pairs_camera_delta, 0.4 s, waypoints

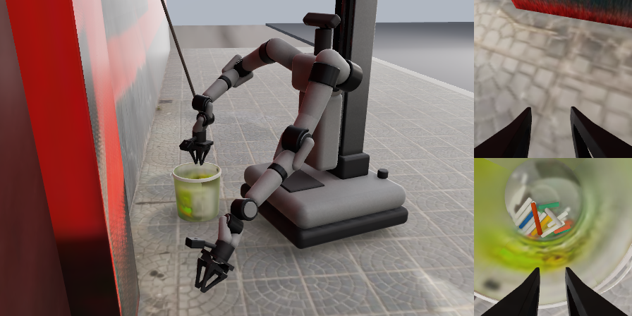R -157 16 1895, -4 95 30, -86 -18 47, 23. L -98 354 1271, -51 83 -22, -48 -7 87, 35. Base. Camera 876, 0 -94 -34

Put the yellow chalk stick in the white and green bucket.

R: position x=-8 y=-56 z=+42 rotation rx=-0.1 ry=+7.7 rz=+5.2 grip=+1 | L: position x=+0 y=+0 z=+0 rotation rx=-0.1 ry=-0.1 rz=+0.0 grip=-1 | base forward=+0 left=+0 turn_left=+0.0
